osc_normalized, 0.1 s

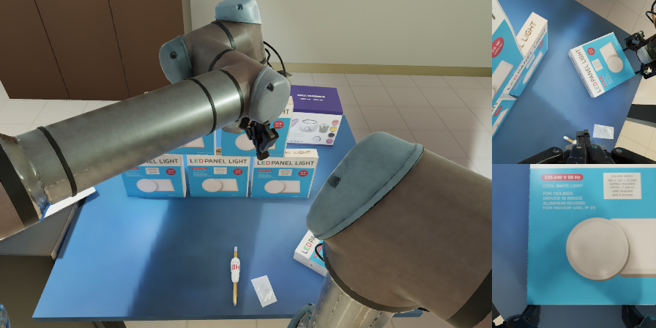R 324 -390 18, 4 8 -100, 81 -58 -1, 87. L 464 -107 314, -12 -20 -97, -87 -44 20, 0. Camera -116 -31 837, 72 -5 -69, -3 -100 4

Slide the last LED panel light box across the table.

[0.004, 0.036, 0.000, 0.000, 0.002, -0.044, -0.99, -0.009, 0.000, -0.036, -0.009, 0.008, 0.029, 1.00]
